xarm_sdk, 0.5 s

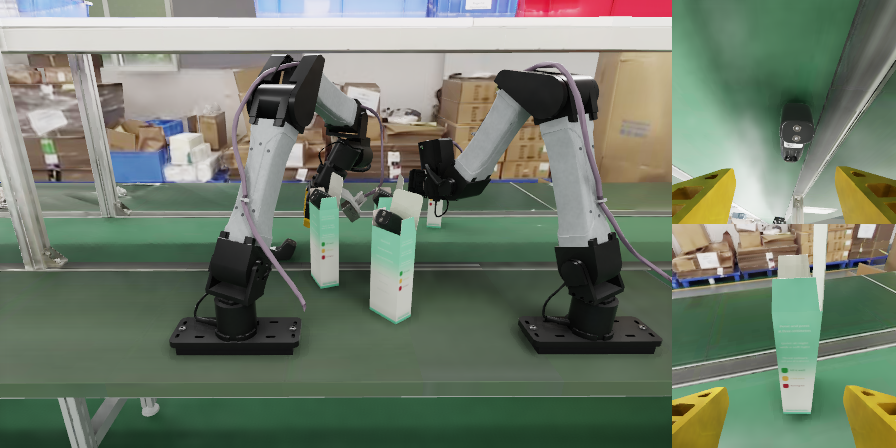R 471 -128 138, 96 -19 -22, -20 -98 -2, 70. L 342 184 95, 4 48 -88, -100 -5 -7, 58. Camera -581 126 420, 94 0 -35, 0 -100 0
right.set_servo_cartesian([470.6, -127.7, 138.2, -174.5, -77.2, -17.0])
right.set_gripper_position(629)
left.set_servo_cartesian([341.7, 184.0, 94.9, -175.4, 28.3, -84.9])
left.set_gripper_position(521)

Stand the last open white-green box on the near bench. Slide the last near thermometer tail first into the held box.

right.set_servo_cartesian([488.5, -136.8, 130.1, -177.6, -77.0, -14.9])
right.set_gripper_position(632)
left.set_servo_cartesian([331.1, 198.0, 79.7, -180.4, 31.2, -89.4])
left.set_gripper_position(525)
